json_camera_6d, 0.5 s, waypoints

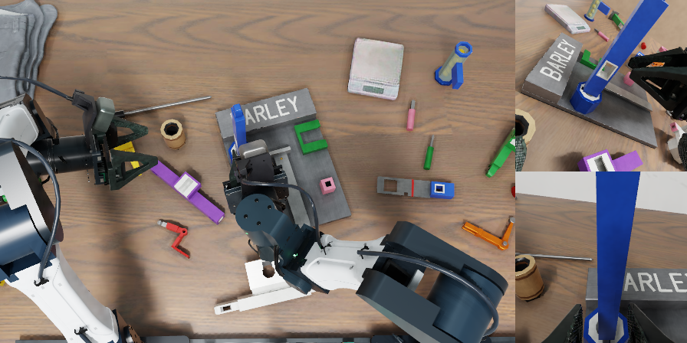R -23 -29 860, -28 -79 55, 95 -29 8, 28. L -189 -44 845, 94 -13 32, 33 59 -73, 90. Camera 925, 0 -33 -95
{"right": {"position": [-0.023, -0.029, 0.860], "rotation": [-0.096, -0.547, -0.832, 0.955, -0.287, 0.078], "gripper": 0.028}, "left": {"position": [-0.189, -0.044, 0.845], "rotation": [0.089, -0.795, -0.600, 0.334, 0.591, -0.734], "gripper": 0.090}}

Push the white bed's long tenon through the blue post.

{"right": {"position": [-0.020, -0.030, 0.849], "rotation": [-0.069, -0.529, -0.846, 0.963, -0.256, 0.082], "gripper": 0.029}, "left": {"position": [-0.189, -0.044, 0.845], "rotation": [0.089, -0.791, -0.606, 0.333, 0.597, -0.730], "gripper": 0.091}}
